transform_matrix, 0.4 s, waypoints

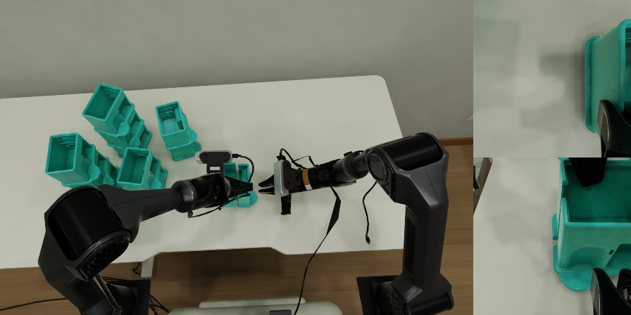R 278 -39 61, 0 86 -51, 100 1 1, 12. L 277 73 84, 33 -2 -94, 1 -100 2, 2. Camera 25 8 852, 40 3 -91, -1 -100 -4
right matrix: -0.012 1.000 0.001 0.278 0.515 0.005 0.857 -0.039 0.857 0.011 -0.515 0.061; gripper: 0.012
left matrix: 0.943 0.006 0.333 0.277 0.012 -1.000 -0.016 0.073 0.333 0.019 -0.943 0.084; gripper: 0.002

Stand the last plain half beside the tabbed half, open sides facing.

right matrix: -0.008 1.000 -0.005 0.278 0.520 0.008 0.854 -0.039 0.854 0.005 -0.520 0.061
left matrix: 0.940 0.008 0.340 0.276 0.010 -1.000 -0.003 0.080 0.340 0.006 -0.940 0.082; gripper: 0.000
